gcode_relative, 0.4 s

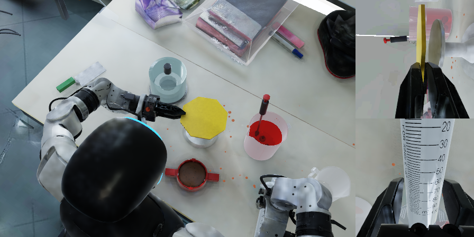R 209 -238 41, 7 3 -100, -20 98 1, 38. L 304 59 90, 28 -96 0, -1 -1 -100, 4. Camera -79 -151 927, 39 22 -89, 50 -87 0

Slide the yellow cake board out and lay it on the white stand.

T1 G91 G1 X3.4 Y2.0 Z-15.6 A0.4 B0.0 C8.1 S0.0
T2 G91 G1 X0.0 Y0.0 Z0.0 A0.0 B0.0 C0.0 S0.0
